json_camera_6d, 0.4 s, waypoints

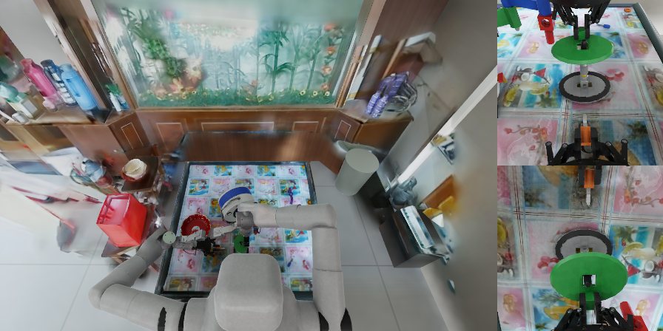R -12 383 1134, -1 64 77, -7 -77 63, 10. L -164 428 1176, 86 28 42, 5 77 -64, 12. Camera 1237, 1 -64 -77
{"right": {"position": [-0.012, 0.383, 1.134], "rotation": [-0.997, 0.047, -0.054, -0.070, -0.769, 0.635], "gripper": 0.010}, "left": {"position": [-0.164, 0.428, 1.176], "rotation": [0.501, -0.571, -0.650, 0.053, 0.770, -0.636], "gripper": 0.012}}

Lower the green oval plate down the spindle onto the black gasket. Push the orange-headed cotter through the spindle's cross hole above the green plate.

{"right": {"position": [-0.013, 0.393, 1.142], "rotation": [-0.997, 0.047, -0.055, -0.071, -0.766, 0.639], "gripper": 0.000}, "left": {"position": [-0.164, 0.428, 1.176], "rotation": [0.501, -0.571, -0.650, 0.054, 0.770, -0.635], "gripper": 0.000}}
